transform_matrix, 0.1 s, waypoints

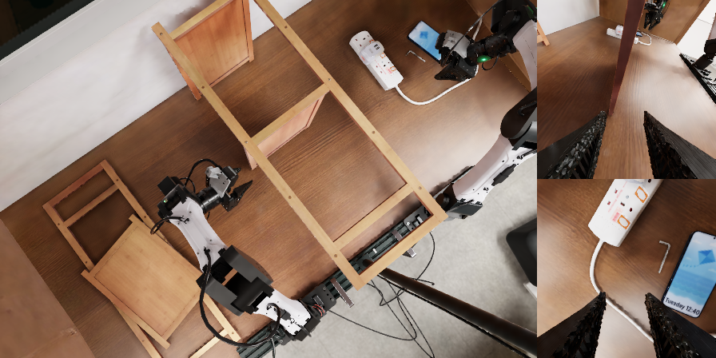R 326 -503 82, 25 28 -93, 54 -83 -11, 48. L 411 156 90, -1 -91 -41, -97 -10 23, 51. Camera 293 165 950, 8 -7 -99, -59 -80 1
right matrix: 0.803 0.541 0.249 0.326 0.476 -0.834 0.278 -0.503 0.358 -0.105 -0.928 0.082; gripper: 0.048
left matrix: 0.254 -0.967 -0.006 0.411 -0.400 -0.099 -0.911 0.156 0.881 0.233 -0.412 0.090; gripper: 0.051

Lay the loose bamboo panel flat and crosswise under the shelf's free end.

right matrix: 0.687 0.651 0.324 0.342 0.541 -0.755 0.370 -0.454 0.485 -0.079 -0.871 0.119
left matrix: 0.317 -0.947 0.055 0.406 -0.452 -0.202 -0.869 0.180 0.834 0.250 -0.492 0.117; gripper: 0.052
